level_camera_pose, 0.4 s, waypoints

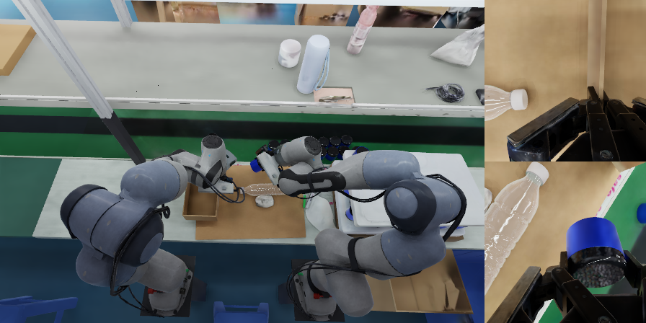R 89 1066 558, -46 85 24, -54 -49 69, 60. L -99 1105 450, -1 99 -10, -100 0 4, 5. Camera 1218, 1 88 47, 100 -1 0
R522766390454585524446451569060 L475776363499599490400500504005

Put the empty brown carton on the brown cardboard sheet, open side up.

R517747382418556514475444579020 L484789366501599486400501500000
